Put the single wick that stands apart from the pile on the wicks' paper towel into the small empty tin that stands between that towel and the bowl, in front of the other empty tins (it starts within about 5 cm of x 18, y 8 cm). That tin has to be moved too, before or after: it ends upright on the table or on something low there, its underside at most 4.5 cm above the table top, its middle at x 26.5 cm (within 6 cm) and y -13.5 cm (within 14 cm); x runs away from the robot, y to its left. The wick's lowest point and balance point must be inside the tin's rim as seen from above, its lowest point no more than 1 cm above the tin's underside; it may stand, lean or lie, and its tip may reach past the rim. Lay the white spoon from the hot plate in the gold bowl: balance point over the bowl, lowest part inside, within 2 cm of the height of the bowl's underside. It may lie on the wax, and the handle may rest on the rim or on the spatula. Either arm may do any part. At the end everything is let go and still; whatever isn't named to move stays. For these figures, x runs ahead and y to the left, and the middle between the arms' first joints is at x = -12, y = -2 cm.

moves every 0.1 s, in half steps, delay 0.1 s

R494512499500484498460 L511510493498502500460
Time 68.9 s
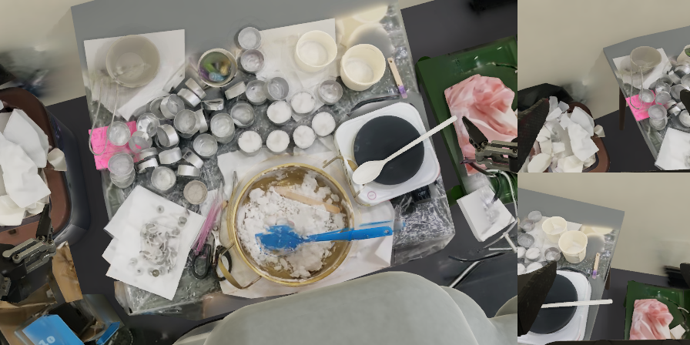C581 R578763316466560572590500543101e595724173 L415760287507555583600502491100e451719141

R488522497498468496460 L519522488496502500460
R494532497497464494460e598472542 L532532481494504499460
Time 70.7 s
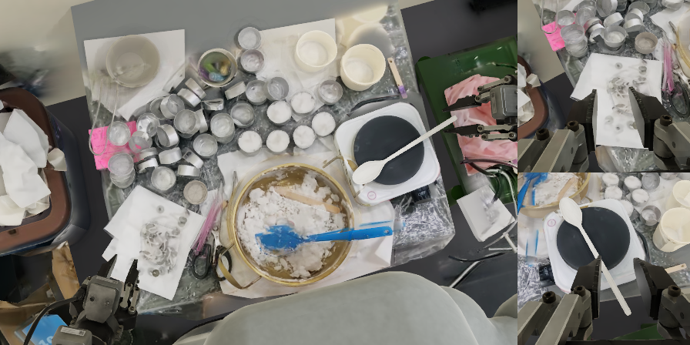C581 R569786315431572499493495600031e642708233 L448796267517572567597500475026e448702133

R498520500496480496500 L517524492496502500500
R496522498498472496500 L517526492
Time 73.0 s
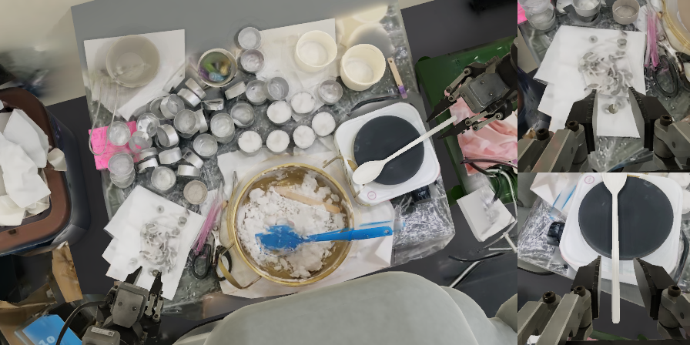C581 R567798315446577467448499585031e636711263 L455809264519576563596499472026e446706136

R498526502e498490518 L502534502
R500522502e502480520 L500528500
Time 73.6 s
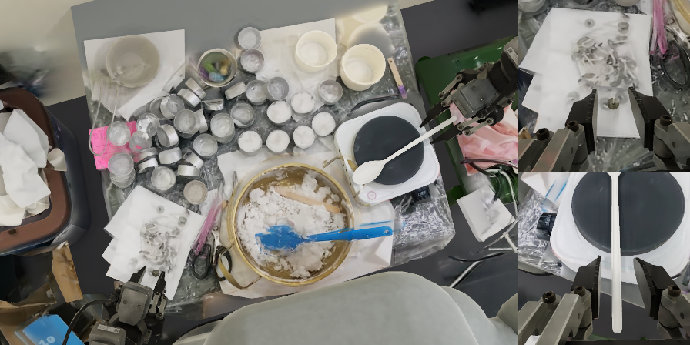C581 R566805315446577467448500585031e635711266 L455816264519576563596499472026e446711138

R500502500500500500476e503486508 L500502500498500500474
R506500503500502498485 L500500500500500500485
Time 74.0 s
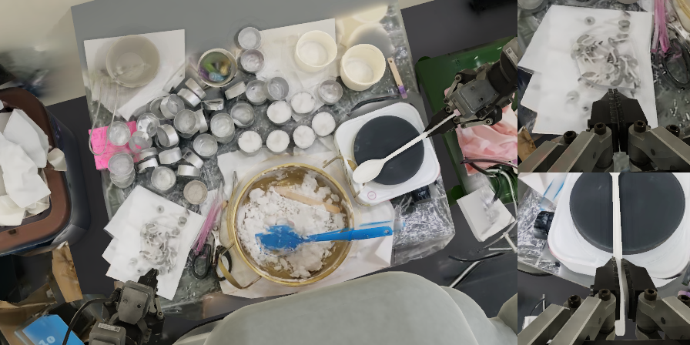C581 R566805315446577467448500586008e636710267 L455817264519576562596499472001e446712138

hold
R492480495 L502488502
R485462490 L504478504
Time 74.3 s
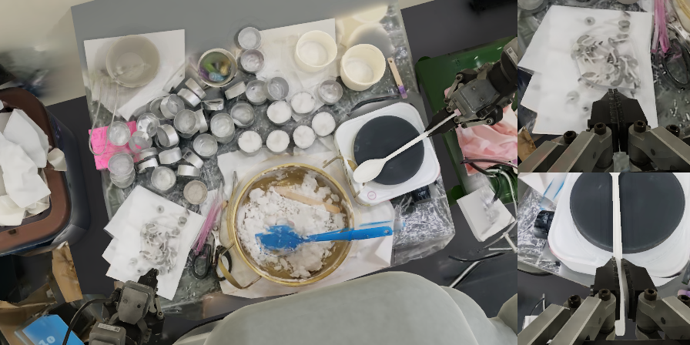C581 R566805315446577467449500586008e636709267 L455817264519576562596499472001e446712138

R466458483502504496500 L505470515
R448462473505508490500 L506472521
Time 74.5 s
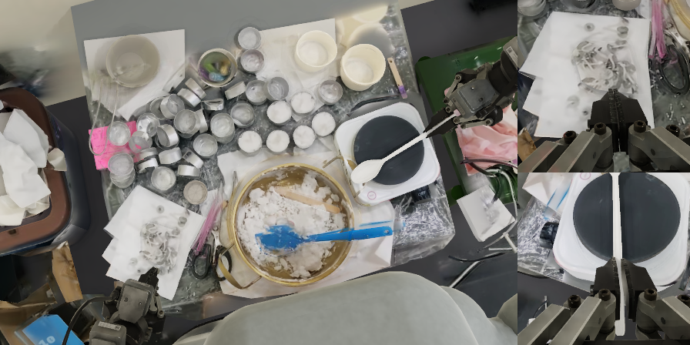C581 R564801314446578468450501587008e638706266 L456814265519576562596499472001e446711138

R447468465505506490500 L508472525
R443476462507506491500 L513478533502502500500
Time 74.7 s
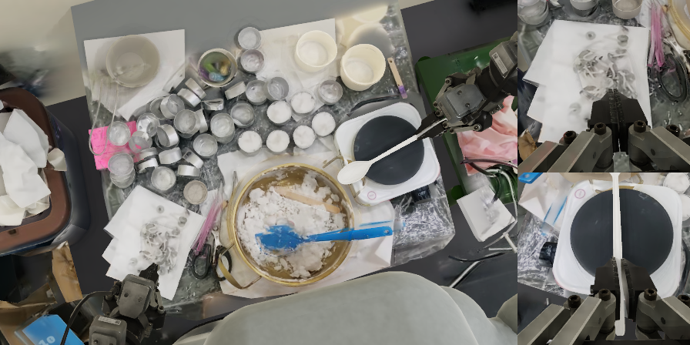C581 R559797311448580471454501589008e640703264 L456812266519576562596499472001e446712138

R439484462507508487500e509478495 L514482540
R432484455505508486500 L516482544
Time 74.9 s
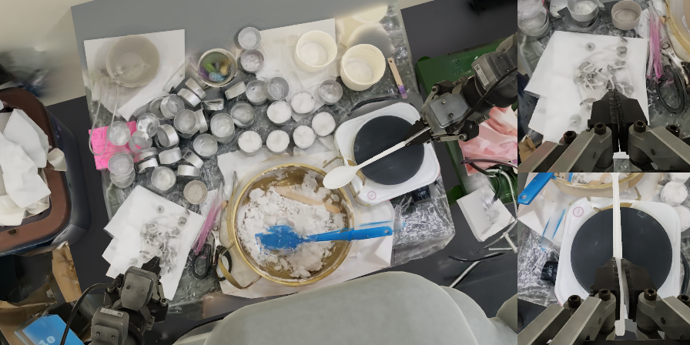C581 R554796308451583476457501590008e641701263 L457810269519576562596499472001e446714139

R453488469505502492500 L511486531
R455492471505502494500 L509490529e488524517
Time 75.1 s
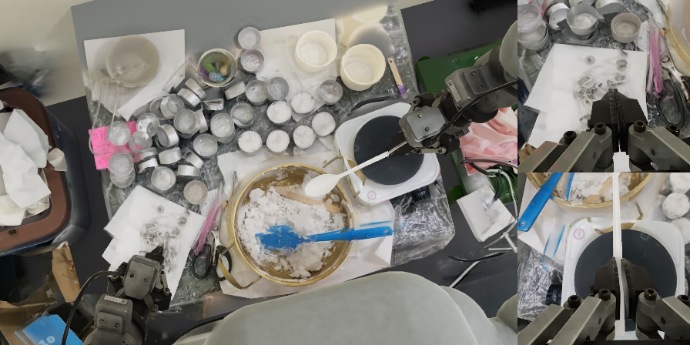C581 R548794304454586478460502592008e641700263 L459809273519576562596499472000e446717141

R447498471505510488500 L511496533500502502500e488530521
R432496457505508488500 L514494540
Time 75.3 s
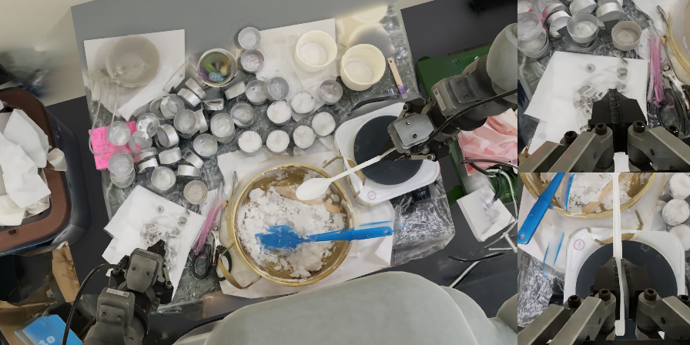C581 R544794303457588481463501593008e641700263 L459809275519576562596499472000e445719142

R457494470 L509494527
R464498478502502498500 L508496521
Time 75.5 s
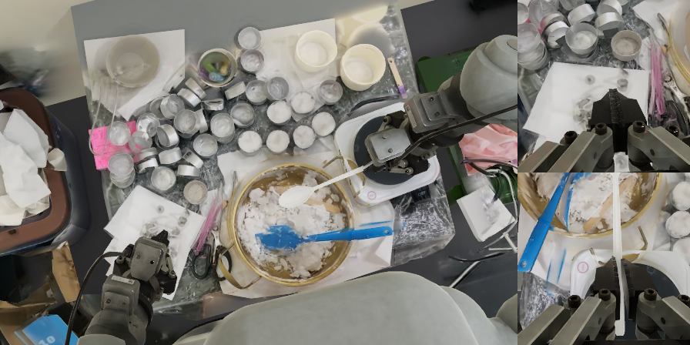C581 R539794298460590484465501594008e640703264 L460808279519576562596500471000e444722144

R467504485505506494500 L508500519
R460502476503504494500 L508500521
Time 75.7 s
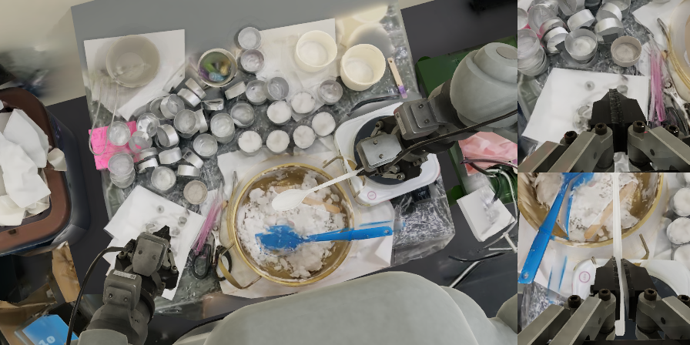C581 R536794297461591486467501594008e639705264 L461808281519576562596500471000e444724146

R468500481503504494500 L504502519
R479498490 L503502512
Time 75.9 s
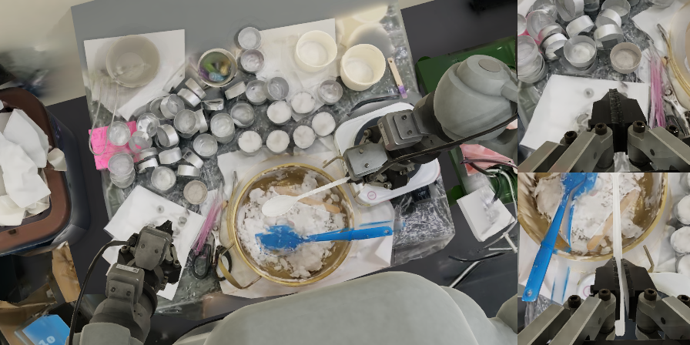C581 R533795295463592487469501595008e638707265 L462808283519576562596500471000e445725147

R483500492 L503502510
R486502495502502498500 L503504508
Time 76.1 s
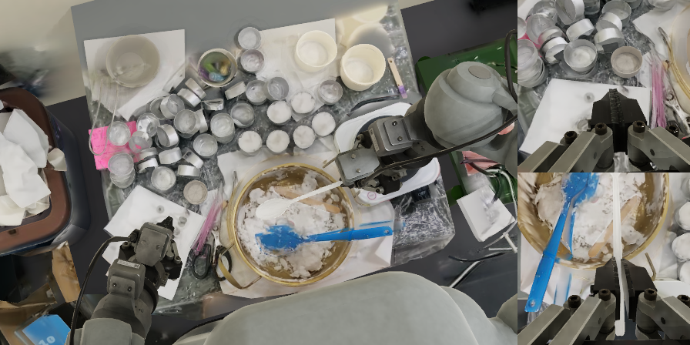C581 R531795294464592488470501595008e637709265 L462808284519576562596500471000e445727148

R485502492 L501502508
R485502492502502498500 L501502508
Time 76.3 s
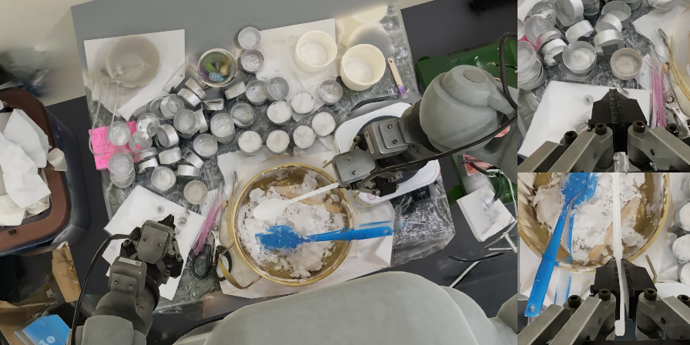C581 R529795293464593489470500596008e636710265 L463809285519576562596500471000e445727149

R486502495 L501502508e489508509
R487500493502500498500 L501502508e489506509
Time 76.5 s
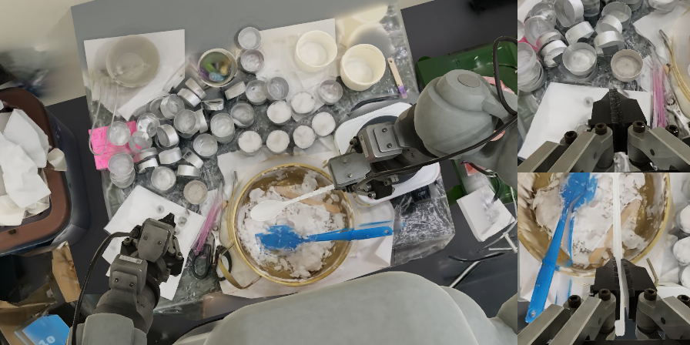C581 R528796292465593489471500596008e636711265 L463809285519576562596500471000e445728149

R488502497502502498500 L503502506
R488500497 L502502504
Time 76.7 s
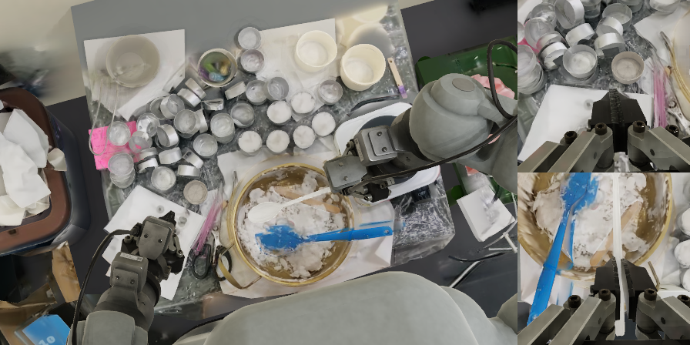C581 R528796292466594490472500596008e635712266 L463809286519576562596500471000e444728150

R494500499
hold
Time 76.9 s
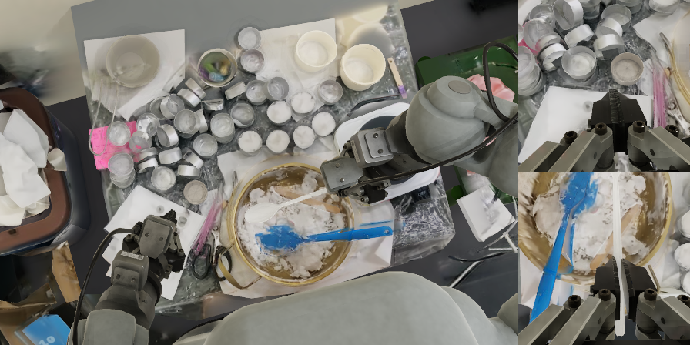C581 R527796292466594490472500596008e635712266 L463809286519576562596500471000e444729150

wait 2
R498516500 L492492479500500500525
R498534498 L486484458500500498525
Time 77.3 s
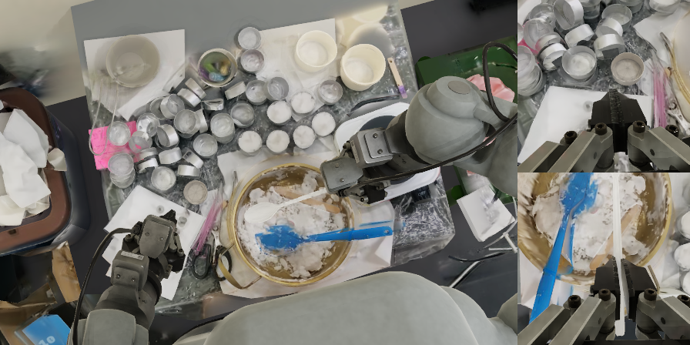C581 R526796292466594491472499596008e634713266 L463809286519576562596500471002e443728149

R500542496 L480486440498500498520
R502538498500500498500 L478490436498500500506
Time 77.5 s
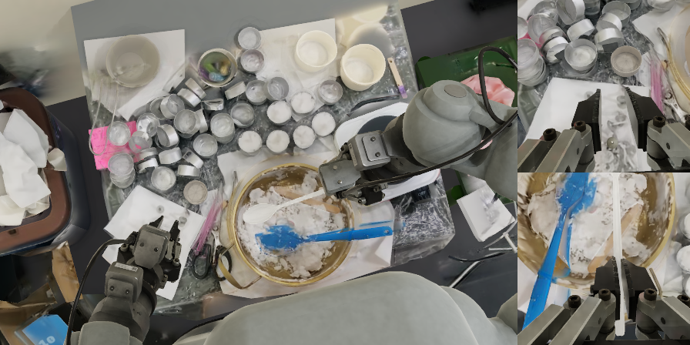C581 R526800292466593491472499596008e634714266 L461807281520576562596499471022e443723146

R502532500 L482498442
R502528498 L487504452
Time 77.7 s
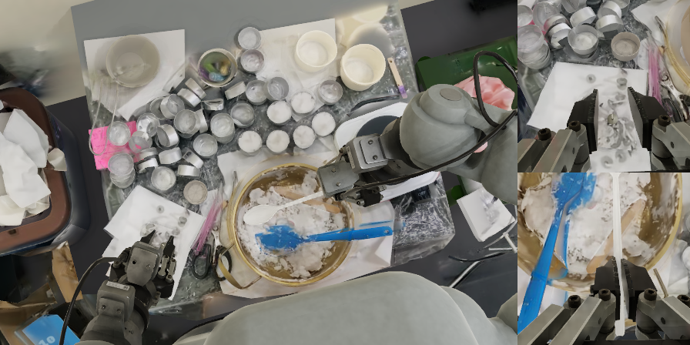C581 R526803291466594491472499596008e633715265 L459806276520576562596499471025e442718142

R502522500 L493504473
R502516500 L497504488
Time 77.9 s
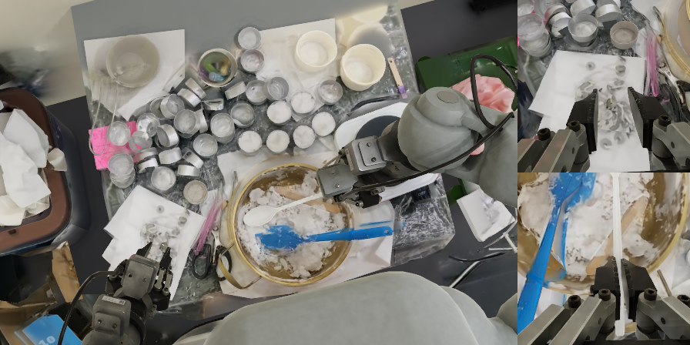C581 R526805291466594491472499596008e633716265 L458807272519576562596499471025e442714140

R502508500498500500512
R502504500498500500512
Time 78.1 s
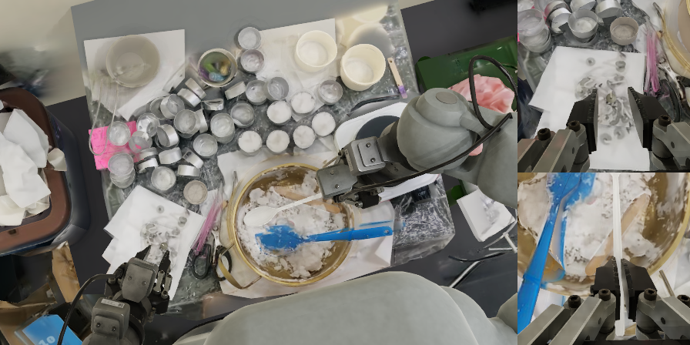C581 R526807291466594491472499596009e632717265 L458807271519576562596499471025e442713140

R500502500500500500509
hold
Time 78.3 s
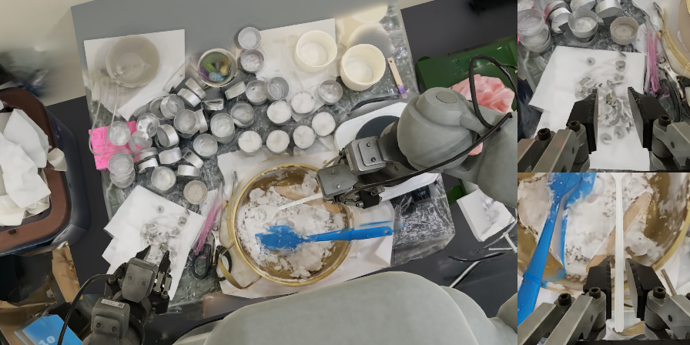C581 R526807291466594490472500596018e632717265 L458807271519576562596499471025e442713140

hold
hold
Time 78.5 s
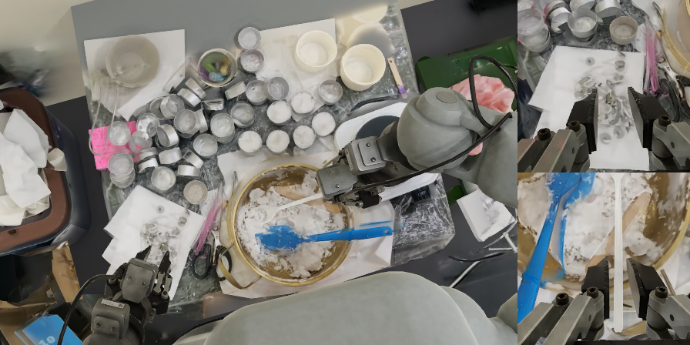C581 R526807291466594491472499596019e632717265 L458807271520576562596499471025e442713140

hold
R506478501
R510458503
R525442514502508502500e528464479
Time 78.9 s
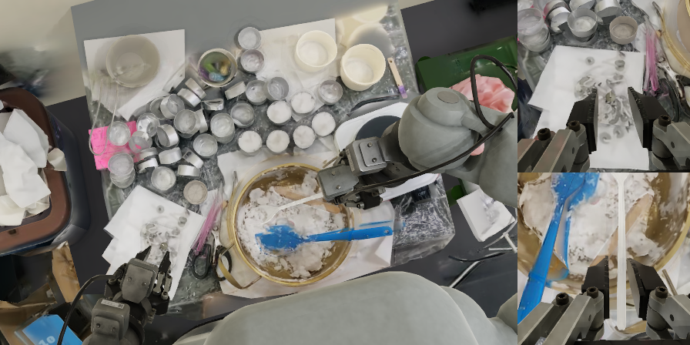C581 R527805291466594490472500596019e633715265 L458807271520576562596499471025e442713139

R534438517501516506500e542446464
R533454513501516506500
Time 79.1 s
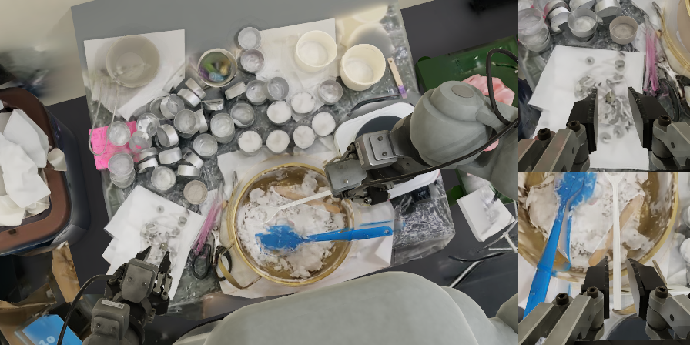C581 R529799292465593492475499597019e636712263 L458807271520576562596499471025e442713139

R539462514503518508540
R543466514501520508540
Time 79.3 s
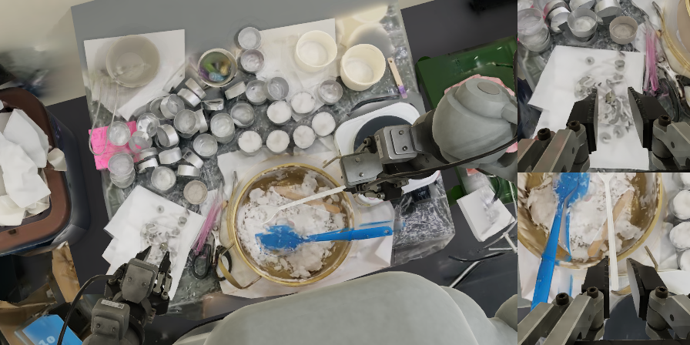C581 R533794294461592494482498598024e640705260 L458807271520576562596499471025e442713139

R551472515502518504531
R529482509502512504512
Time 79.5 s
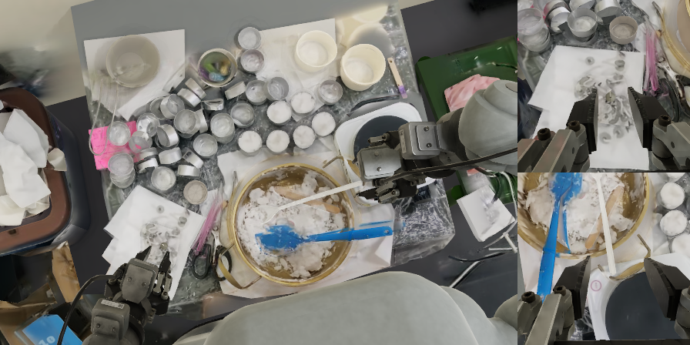C581 R537791295458591498489497599053e644697257 L458807271520576562596499471025e442713139

R525486507500510502500
R522484506500510504500
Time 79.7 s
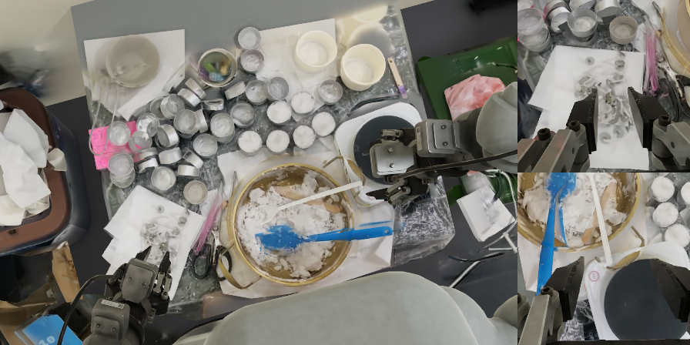C581 R540789296457590500493497600060e646690255 L458807271520576562596499471025e442713139

R523486508502508504500
R520490504502506502500
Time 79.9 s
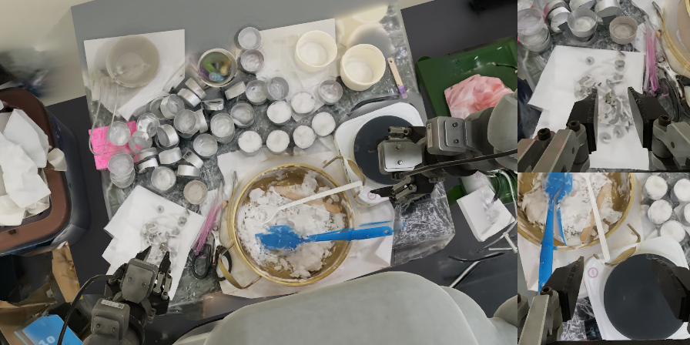C581 R542787297455589501497497600060e647685255 L458807271520576562596499471025e442713139

R516492504500506500500
R512492503500506502500
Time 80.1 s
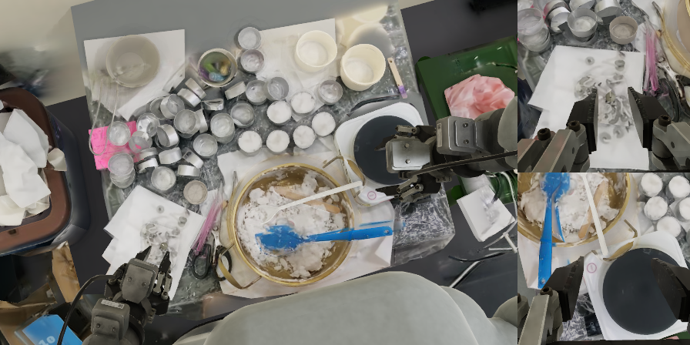C581 R544787297454589503500497600060e647680255 L458807271520576562596499471025e442713139

R510492505
R512494501500504500500
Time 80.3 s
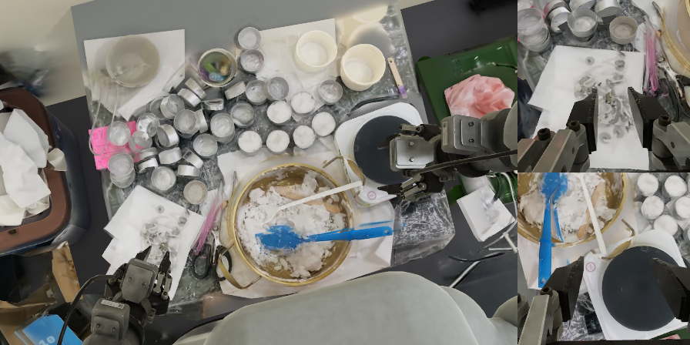C581 R544786297454588504501496600060e648678255 L458807271520576562596499471025e442713139

R510492503
R510494501500504500500
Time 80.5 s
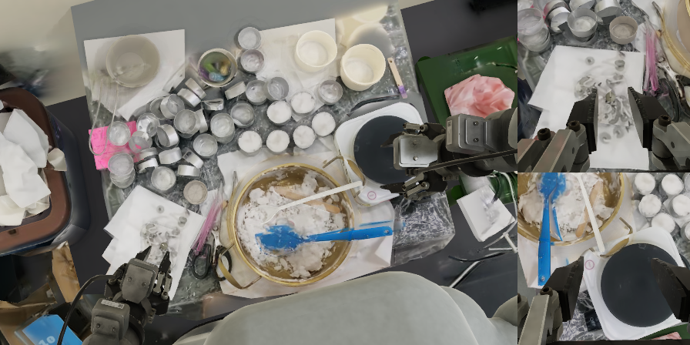C581 R545785298453588504502496600060e648675255 L458807271520576562596499471025e442713139

R506496501
R504500496
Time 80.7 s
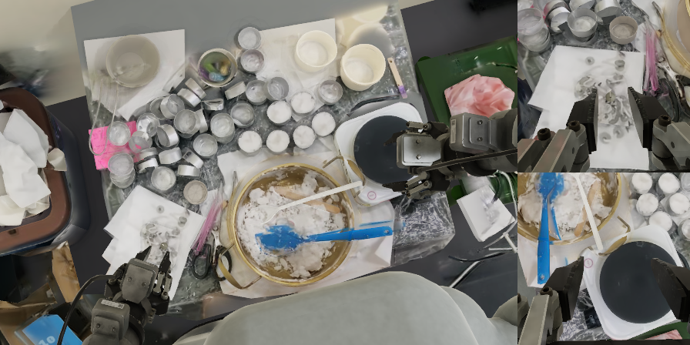C581 R546785298453588505504496600060e648673256 L458807271520576562596499471025e442713139

hold
hold
